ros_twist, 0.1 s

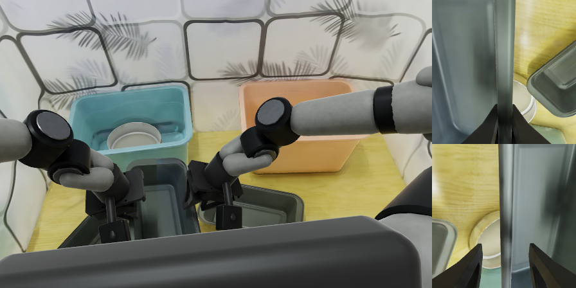R 302 16 204, -7 53 -84, -10 84 54, 39. L 289 138 214, 1 -13 -99, -12 98 -13, 9. Camera -48 -10 790, 65 -4 -76, -10 -99 -3

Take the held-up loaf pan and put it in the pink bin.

right_twist: {linear: {x: -0.004, y: 0.005, z: -0.015}, angular: {x: 0.00, y: 0.00, z: 0.00}}
right_gripper: {position: 0.040}
left_twist: {linear: {x: 0.000, y: 0.000, z: 0.000}, angular: {x: 0.00, y: 0.00, z: 0.00}}
left_gripper: {position: 0.000}
